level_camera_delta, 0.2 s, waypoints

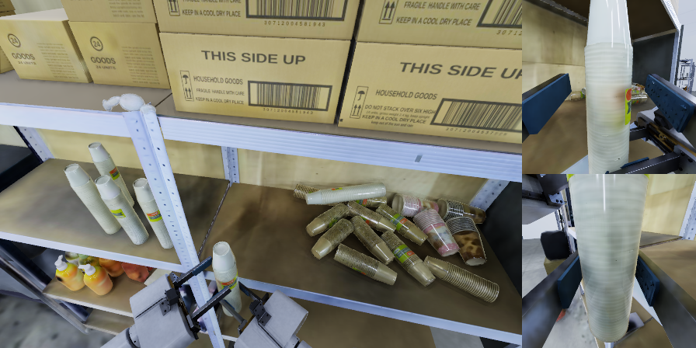R -81 632 301, -77 1 64, 64 0 77, 46. L -105 535 291, 80 -26 53, 55 0 -83, 77. Base. Head 0 39. Camera 684, 0 63 78, 100 0 0

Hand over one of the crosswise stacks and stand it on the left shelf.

R500500500500500500494 L512496508500500500499 B500500500
